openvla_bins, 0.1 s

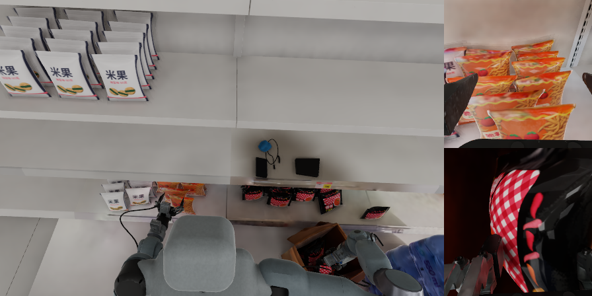R 531 582 1263, -14 64 76, -41 -73 54, 48. L -244 240 1290, 20 -64 74, 98 19 -11, 101. Camera 1602, 2 -55 -84

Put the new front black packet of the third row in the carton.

128 132 135 128 128 128 112 128 128 128 128 128 128 255
